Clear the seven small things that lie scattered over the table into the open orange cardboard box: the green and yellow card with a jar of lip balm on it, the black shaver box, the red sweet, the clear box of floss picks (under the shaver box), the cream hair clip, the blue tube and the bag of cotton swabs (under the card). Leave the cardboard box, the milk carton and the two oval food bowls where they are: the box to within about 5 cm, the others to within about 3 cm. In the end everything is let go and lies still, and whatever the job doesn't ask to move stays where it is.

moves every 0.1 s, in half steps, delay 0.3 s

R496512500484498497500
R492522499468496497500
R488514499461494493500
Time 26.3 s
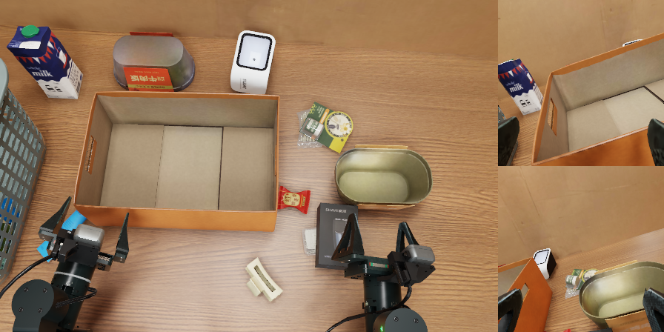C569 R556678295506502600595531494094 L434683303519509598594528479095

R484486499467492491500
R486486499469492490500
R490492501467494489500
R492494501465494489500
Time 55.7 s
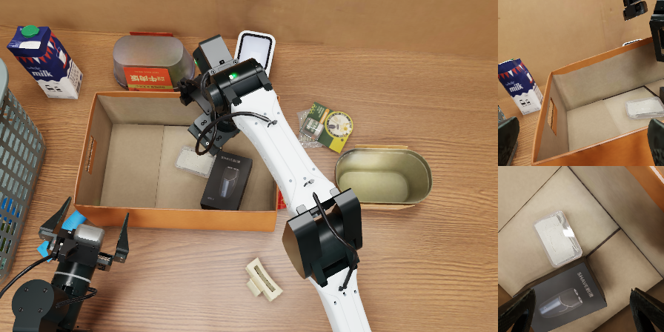C569 R487697343477596514571507570074 L434684303519510598594528479095

R589420515505550510500
R591432515501550510495
R593444513499550510495
R593456513497552510494
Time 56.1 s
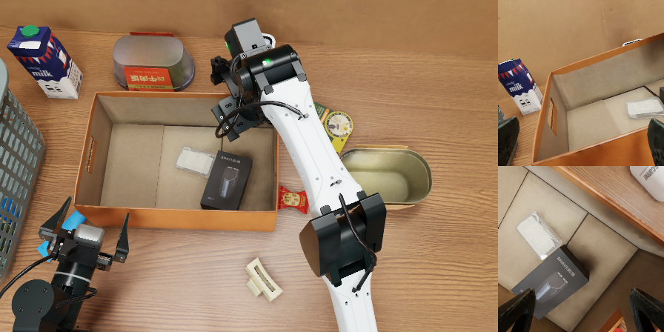C569 R499690346478596518585510552074 L434684303519510598594528479095

R591462511495552510500
R589470509493552511500
R587476511495552510500
R583492513493554509500
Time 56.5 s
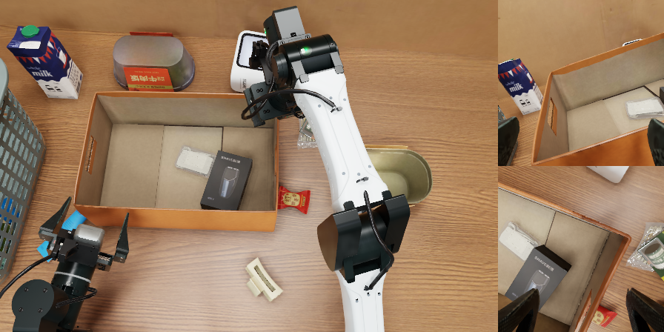C569 R513688349479596518594514530067 L434684303519510598594528479095

R579508514489554507500
R571530512486554505500
R563548515484552503500
R545544510486540501500
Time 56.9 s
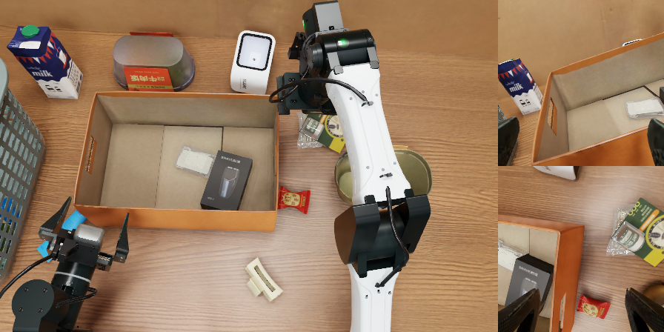C569 R525687351480596519598519505066 L434684303519510598594528479095

R539554505484536499500
R537554507486534497500
R541552507486534495500
R540546503486528495500
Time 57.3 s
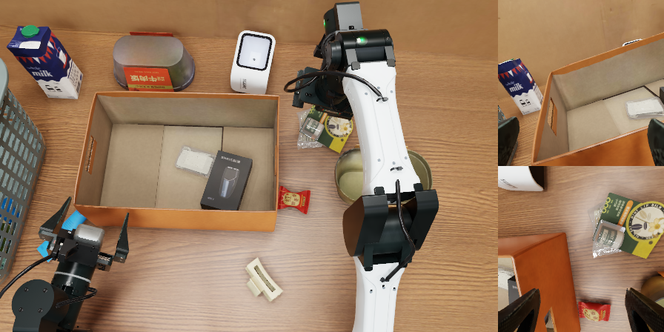C569 R532692353482597518596521484066 L434684303519510598594528479095

R536540503490526495500
R535528505494524494500
R533522505495522492500
R534528501493520493500
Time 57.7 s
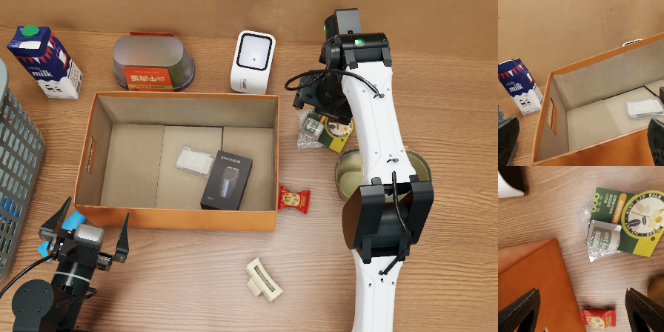C569 R534699354482597514594521472066 L434684303519510598594528479095

R536532503493520493500
R536532501491520493500
R536534499491520493500
R534530499491516493500
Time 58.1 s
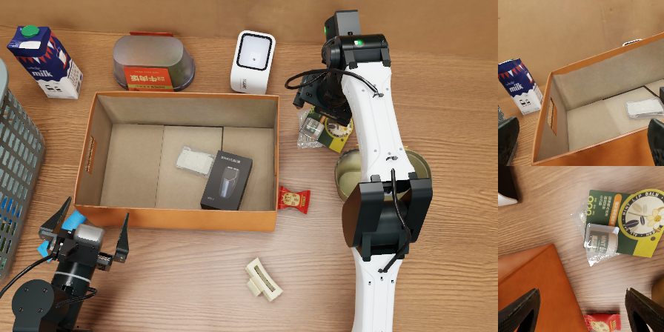C569 R535701356483598514591521465066 L434684303519510598594528479095

R532520497495514492500
R530514498495512492500
R530512496495510492500
R530510496495510492500
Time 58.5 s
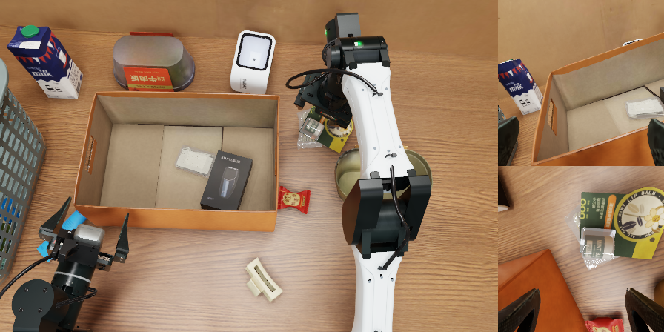C569 R536704356484598513590520461066 L434684303519510598594528479095

R530510496495508492500
R526510496495508492500
R516508495496504494500
R506506496
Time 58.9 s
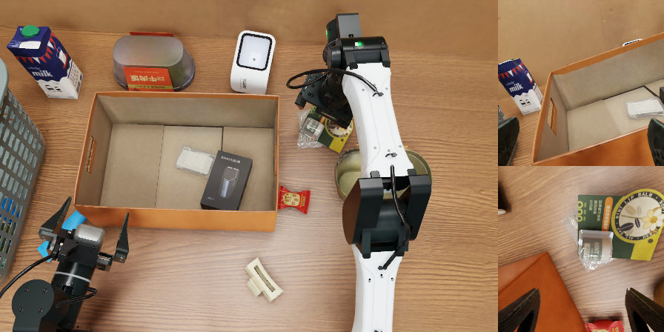C569 R537704356485598513589519459066 L434684303519510598594528479095

hold
hold
hold
hold
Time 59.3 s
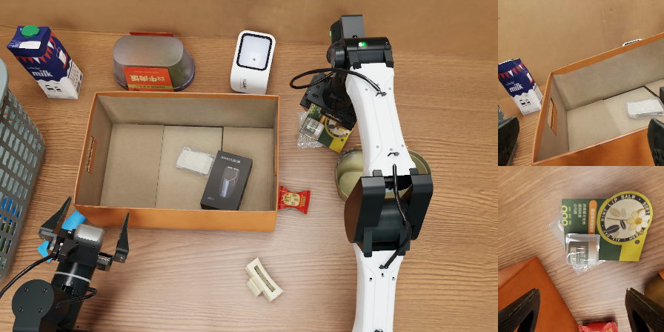C569 R540705356488599512588516456066 L434684303519510598594528479095

R494518502500500498500
R492534505502502496500
R491556507
R488556503500500496500
R488536503
R486532505
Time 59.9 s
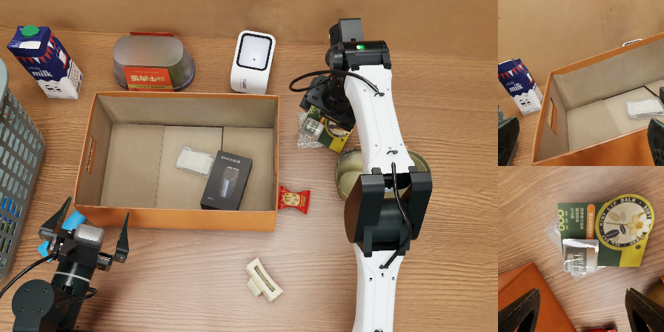C569 R540710356489599512588515455066 L434684303519510598594528479095

R484534505
R482538501
R482536499
R482528499
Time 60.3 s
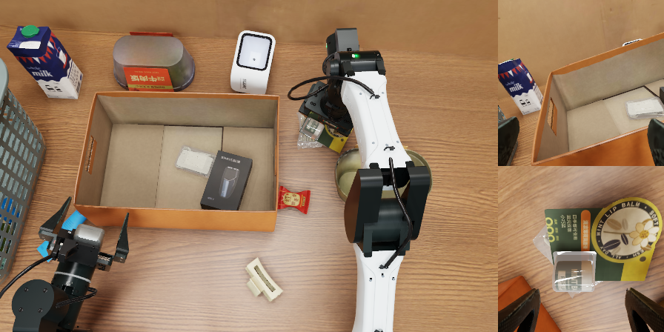C569 R541715357491599512588514454066 L434684303519510598594528479095

R482524501
R482522501
R482524501
R482528501
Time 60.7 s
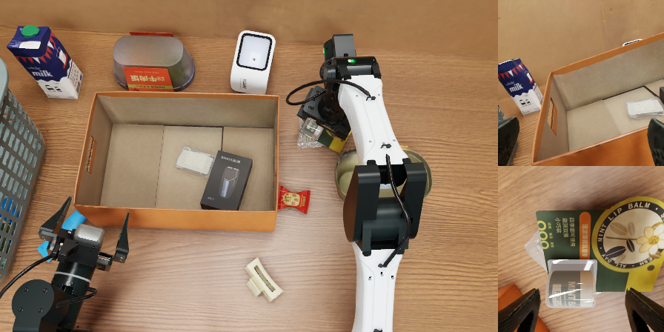C569 R541720357491599512588514454066 L434684303519510598594528479095

R484524501
R484516499
R484510499
R484508501500498498495
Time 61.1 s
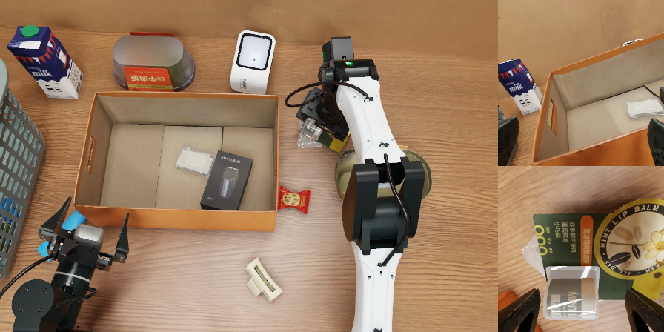C569 R540723358491599512588514454066 L434684303519510598594528479095

R484508501500498498495
R484506501502498500490
R486502503502498500490
R494500498500498500490
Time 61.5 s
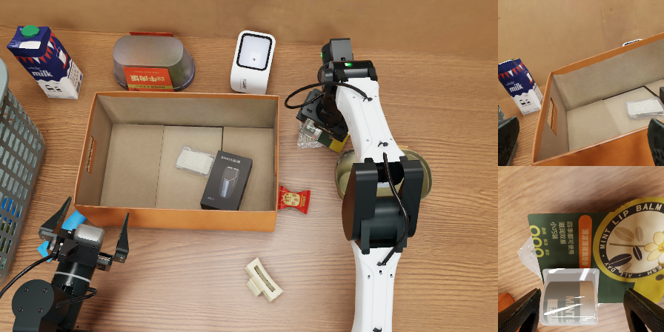C569 R540724358491599512588513454063 L434684303519510598594528479095

R498498500500500500490
R500498500500500500490
R500498500500500500490
R500498500500500500490
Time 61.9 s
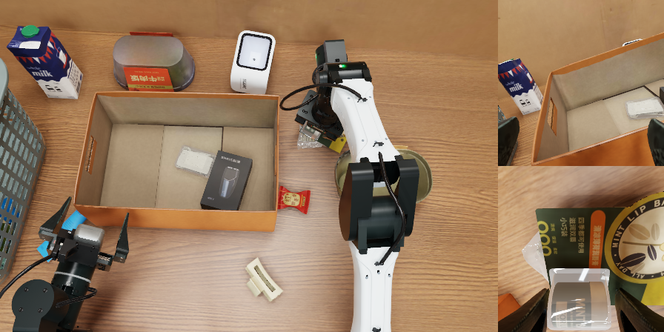C569 R538725358491599512588513455050 L434684303519510598594528479095

R500498500500500500490
R500498500500500500490
R500498500500500500490
R500498500500500500490
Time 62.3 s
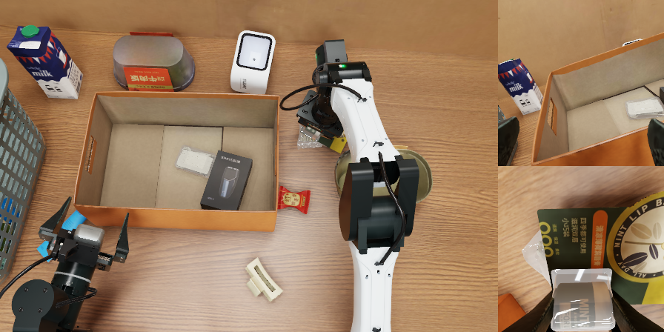C569 R538725358492599512588513455034 L434684303519510598594528479095

R500498500500500500495
R500498500500500500495
R500498500500500500495
R500498502502500500505
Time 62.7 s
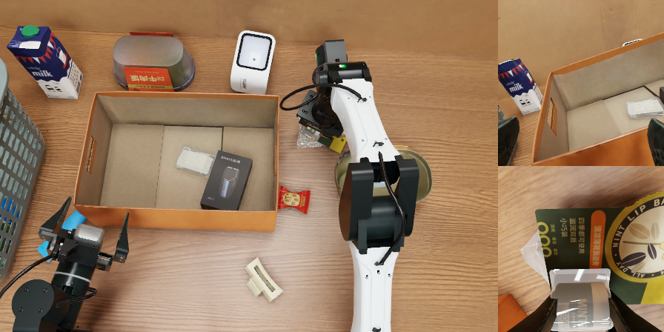C569 R538725358492599512588513455031 L434684303519510598594528479095

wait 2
R498474506506500502500
R499450512512500501500
R495412510518490501500
R489372511522480500500
R480332498524476500500
R480354506524480502500
R476348500526482504500
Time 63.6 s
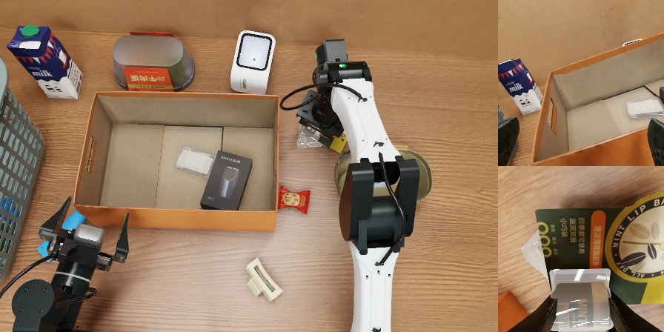C569 R538723357492599512589513456031 L434684303519510598594528479095

R470350478522484502500
R461338461520484502500
R466364479522488504500
R460376481522488504500
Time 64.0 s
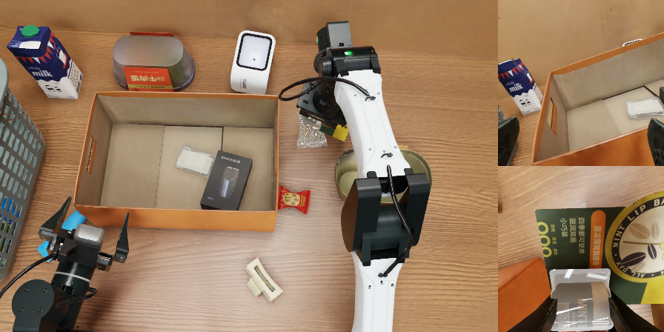C569 R536706355491598516592514463031 L434684303519510598594528479095

R456390471516490503500
R445400462514490503500
R435398465518490503500
R435406465518492503500
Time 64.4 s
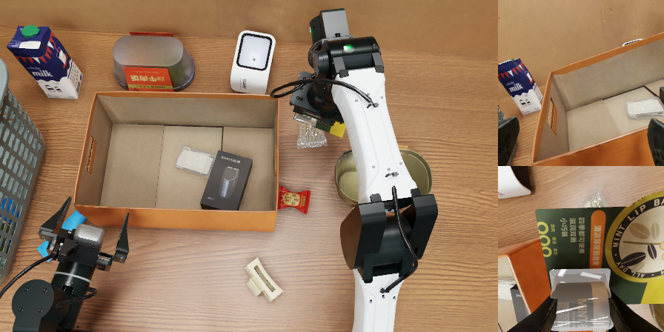C569 R530690349490598518594516469031 L434684303519510598594528479095

R435418465516494503500
R433434465514496501500
R433442463512498501500
R431448461512498501500
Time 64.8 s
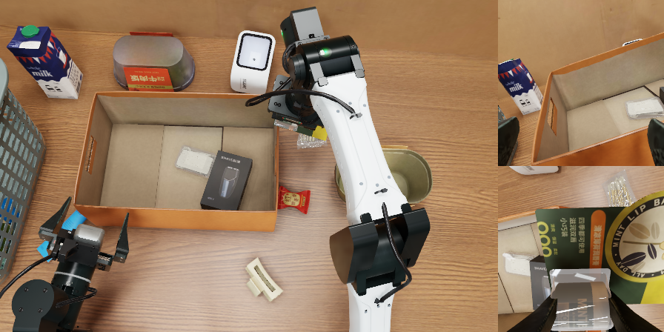C569 R519682343488597519596516477031 L434684303519510598594528479095

R433452461510498501500
R435460461508496499500
R437468461508496499500
R437480465508496499500
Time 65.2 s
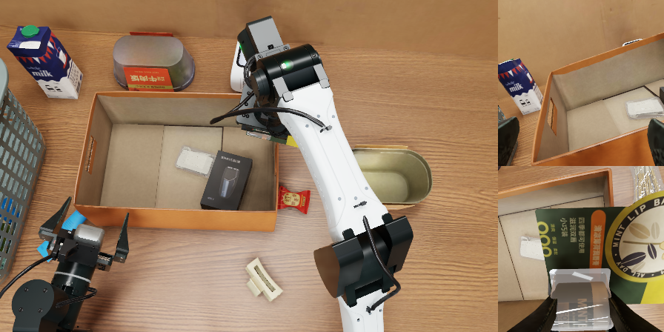C569 R505680336489597519597515482031 L434684303519510598594528479095

R439494465504496500500
R451516466498496498500
R461538467492494495500
R478558470485494493500
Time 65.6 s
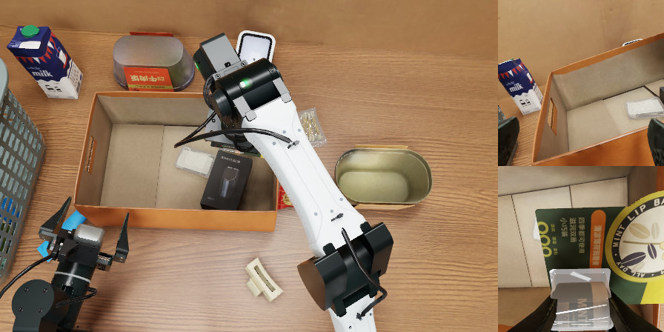C569 R495679330490598519598513486031 L434684303519510598594528479095

R486572473483494491500
R494588474479494490500
R496594474477494492500
R498594476477492494500
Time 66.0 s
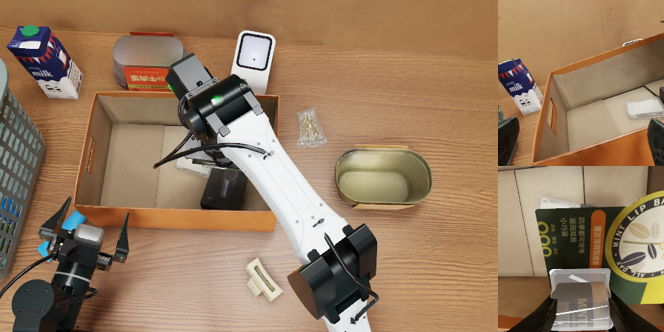C569 R487684323492599514599510491031 L434684303519510598594528479095

R498586478480492496500
R497562484484492497500
R497552488486492501500
R495546490488494503500
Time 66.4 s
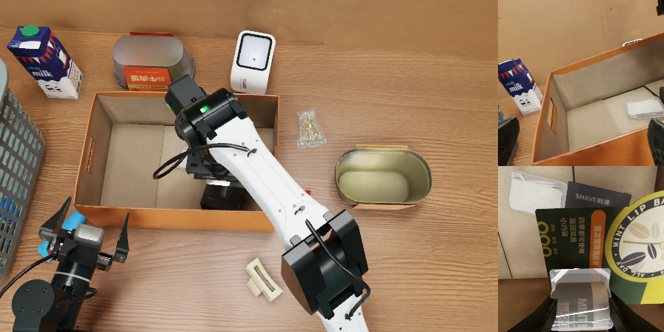C569 R487699320498600504600502492031 L434684303519510598594528479095

R495546490488494503500
R497546490490494501500
R499536492492496503500
R500530494492496503500
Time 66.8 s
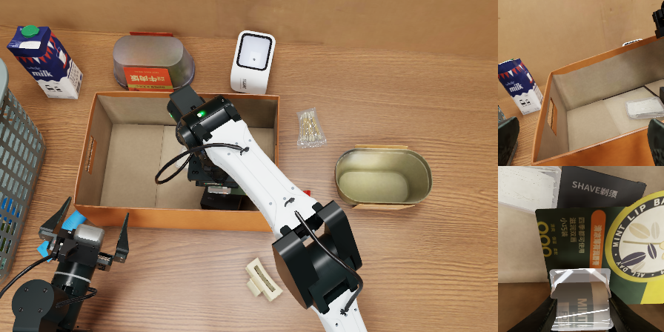C569 R487706319500600498600500494031 L434684303519510598594528479095

R498526494494496502500
R498528496494496502500
R500530494494498502500
R500532494494498502500
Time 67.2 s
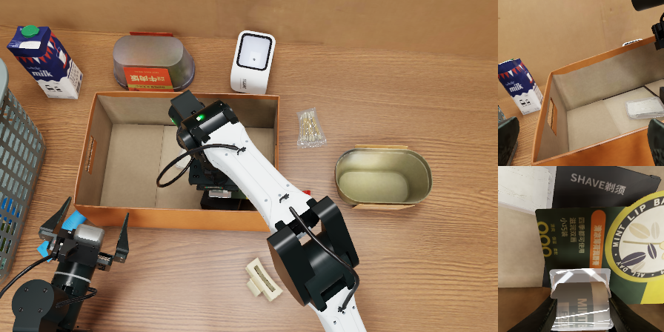C569 R487711318500600496600499495031 L434684303519510598594528479095

R500526494494498502500
R500520494494498502500
R500514496494498502500
R500514496494498502525
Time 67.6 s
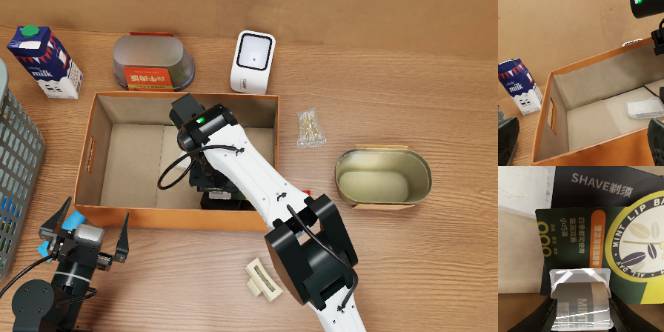C569 R487713318500600496600499495031 L434684303519510598594528479095

R500512496496498502525
R500510496496498504514
R500510496
R500506496
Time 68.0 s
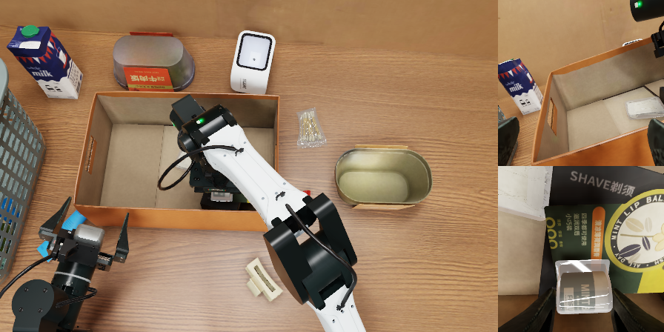C569 R487714318501600496600499495048 L434684303519510598594528479095

hold
hold
hold
hold
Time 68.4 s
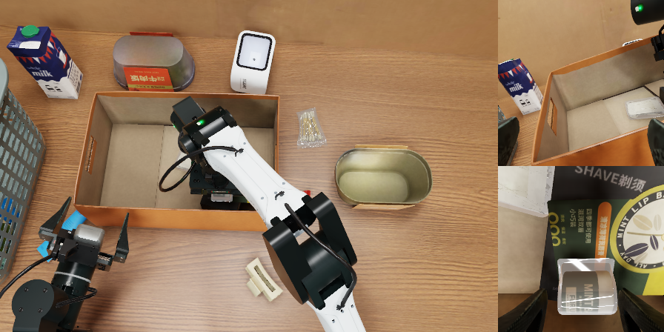C569 R487716317499600494600501496055 L434684303519510598594528479095

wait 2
R498474504504500504500
R497450508511500507500
R505412514517498509500
R516376519523494512500
R539346535531492514500
R560334549535492513500
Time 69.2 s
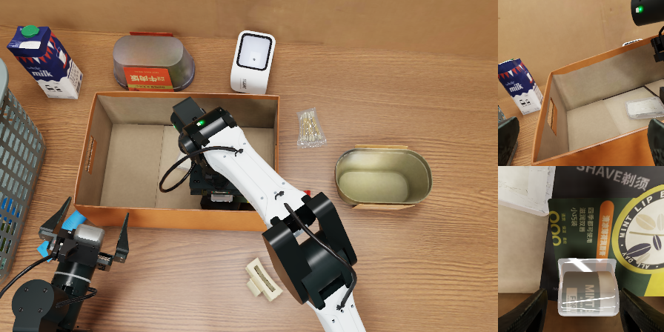C569 R486715317499600494600501497055 L434684303519510598594528479095

R548374542529496510500
R549394540527494506500
R555408538524494504500
R570408543526494504500
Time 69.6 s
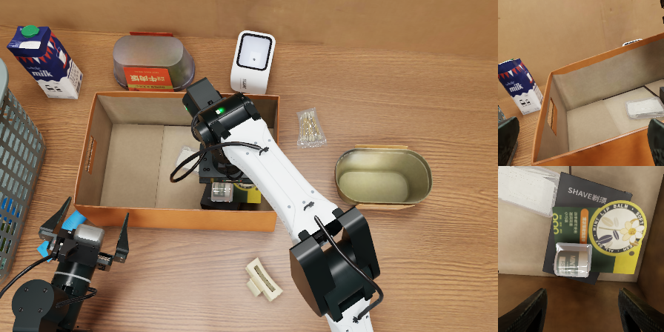C569 R492699321493600503600507500055 L434684303519510598594528479095

R578402548531494506500
R580412546529494506500
R580426544526492504500
R578446544524492504500
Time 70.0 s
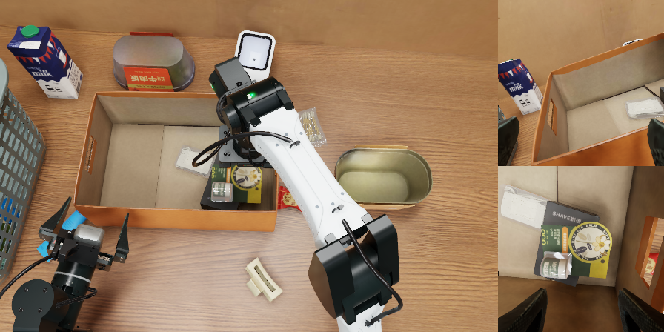C569 R501692326491599509600509502055 L434684303519510598594528479095

R576458544525492506500
R575474536520492504524
R573484532518490505524
R563496533518490505511
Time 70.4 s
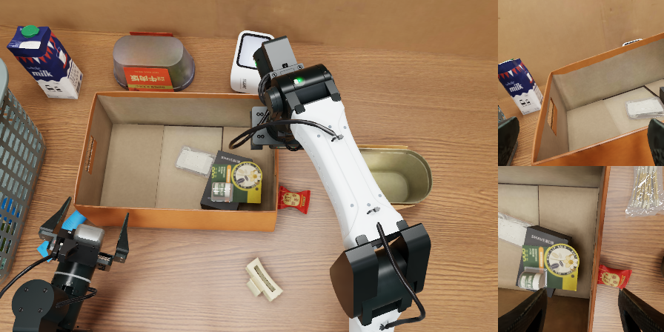C569 R514686335489598519599510504055 L434684303519510598594528479095

R557504534518490505500
R549514532516490503500
R543522533516490503500
R535532533516492501500
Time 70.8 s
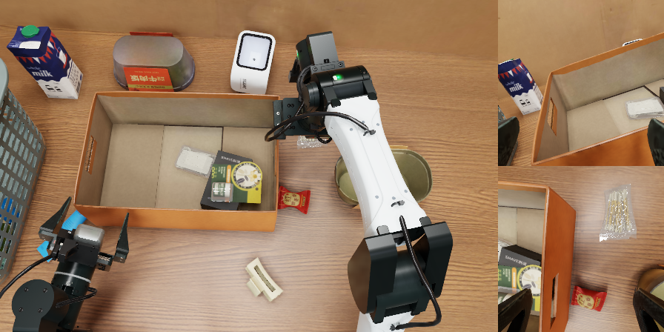C569 R525689341487596525599512506079 L434684303519510598594528479095

R531544532512492501500
R517530517506494500500
R515536515504496500500
R514540519506496500500
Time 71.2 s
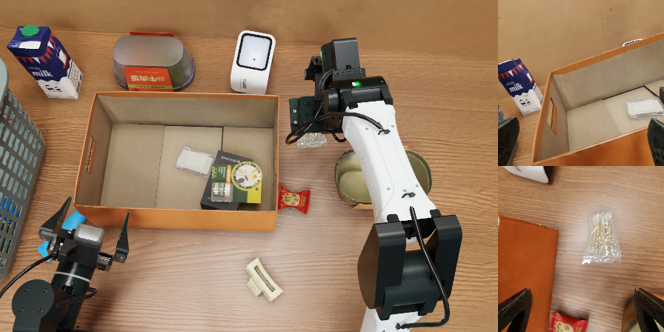C569 R533697349485593535599512511079 L434684303519510598594528479095

R516544519
R515536509
R511528509502498500500
R509522511
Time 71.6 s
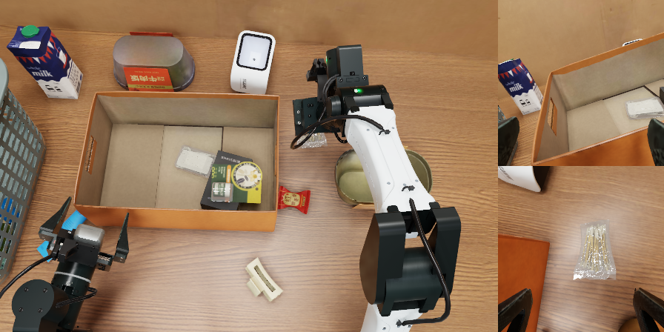C569 R536702353485591539598511514079 L434684303519510598594528479095

R511522509
R511522507502500502500
R509520507
R508518505
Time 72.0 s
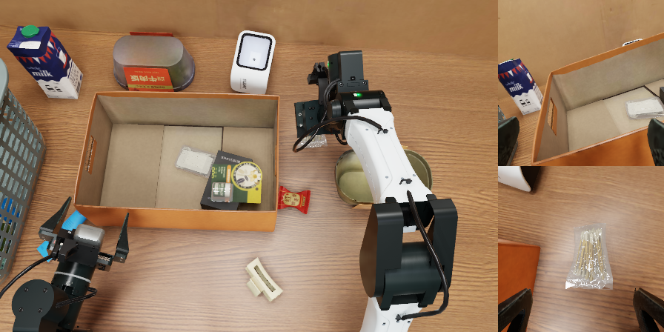C569 R537707355485590540598510515079 L434684303519510598594528479095

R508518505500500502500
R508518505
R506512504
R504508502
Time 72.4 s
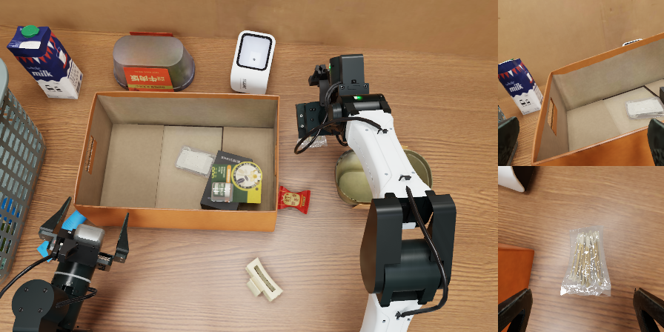C569 R538710357485590542598510515079 L434684303519510598594528479095

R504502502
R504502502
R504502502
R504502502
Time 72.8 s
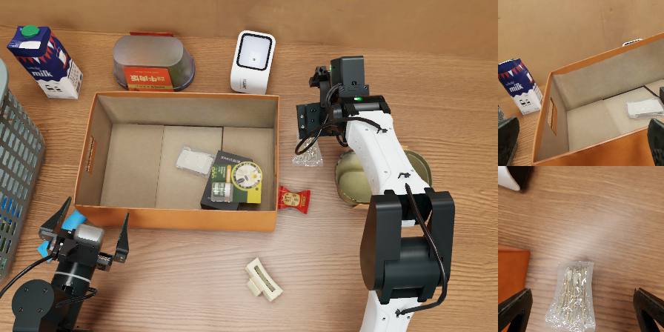C569 R538711357484590542598510515079 L434684303519510598594528479095

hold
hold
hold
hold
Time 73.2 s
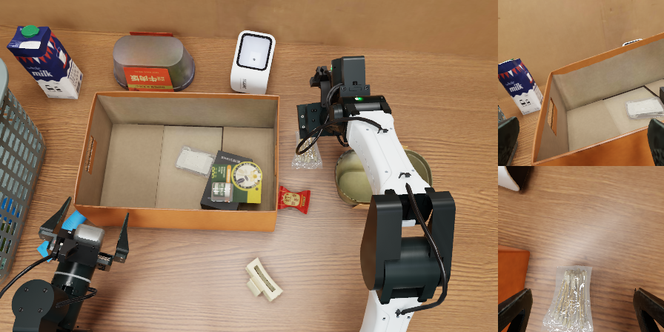C569 R539712357484590542598510515079 L434684303519510598594528479095

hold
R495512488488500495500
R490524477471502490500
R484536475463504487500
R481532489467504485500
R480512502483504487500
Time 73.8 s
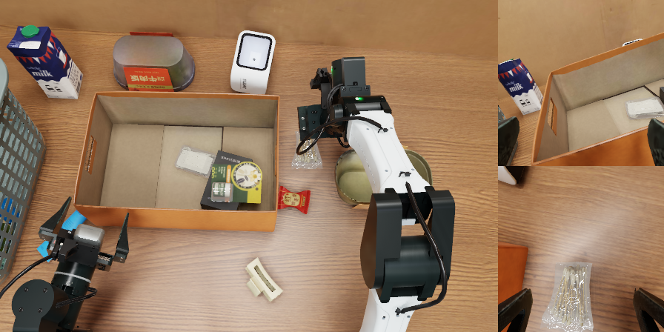C569 R539714354484592536598511514079 L434684303519510598594528479095

R485512513495504490500
R489510515501504492500
R491516515501502492500
R489516513502502494500
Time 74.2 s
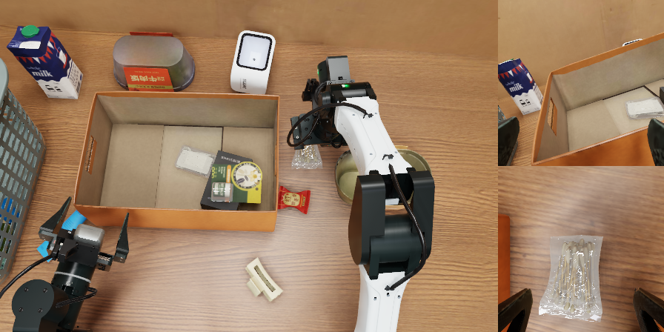C569 R537722350488598516599510512079 L434684303519510598594528479095

R489508515504502494500
R489502515504502494500
R489502515504500496500
R489504517506500496500
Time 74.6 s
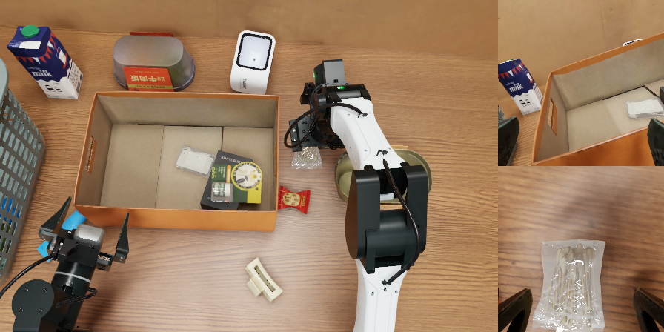C569 R537727350489598514599509511079 L434684303519510598594528479095

R487502519506500496500
R489502515506500496500
R489500513504500496500
R489498511504500496500
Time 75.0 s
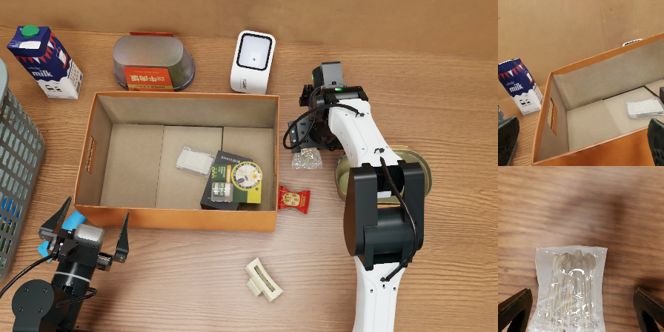C569 R537729350490599514599509510079 L434684303519510598594528479095

R489498507502500496495
R489498507502500496495
R489498509502500496490
R489498509502500496490
